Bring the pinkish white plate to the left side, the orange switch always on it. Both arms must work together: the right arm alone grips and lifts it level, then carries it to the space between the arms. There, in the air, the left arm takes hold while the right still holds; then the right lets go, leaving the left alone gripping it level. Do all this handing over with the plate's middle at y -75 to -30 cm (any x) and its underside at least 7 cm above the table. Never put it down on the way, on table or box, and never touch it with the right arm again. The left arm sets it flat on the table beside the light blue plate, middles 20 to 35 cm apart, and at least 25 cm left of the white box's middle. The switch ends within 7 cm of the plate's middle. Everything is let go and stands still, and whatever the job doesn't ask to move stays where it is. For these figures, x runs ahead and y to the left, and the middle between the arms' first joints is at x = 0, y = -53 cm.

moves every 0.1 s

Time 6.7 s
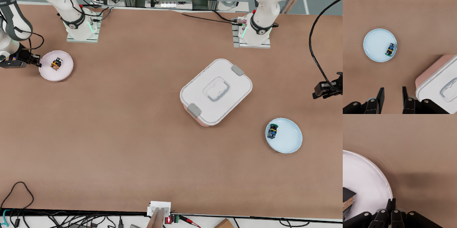C572 R321753402512599506401511503003e354596458 L630662317496600506400496496034e631598431

R539417491492503499497 L437506536497500502500
R552417490492502501497 L437507539497500502500
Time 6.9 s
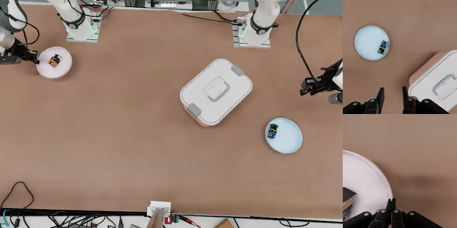C572 R326739399515599504401515504003e357596476 L618663321495600506400495498034e629596437

R568432490494502502497 L438507539497500503500
R578448493495501503497 L439508538497500503500
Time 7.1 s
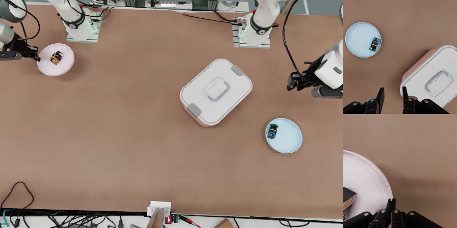C572 R336728396515599503401514504003e360598489 L608665326494600505400494499034e627595441

R584466494496502503497 L440509537497500503500
R589477492496502502497 L440509536497500503500
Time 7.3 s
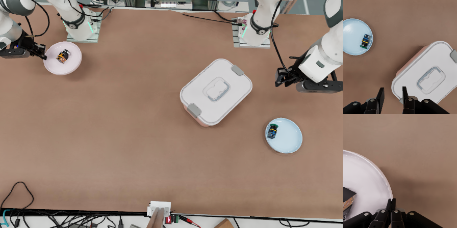C572 R346724395513599502401513503003e362600495 L601666330493600505400493499034e626595445

R590483491497502501497 L440509536498500503500
R588485491497502501497 L440509535498499502500
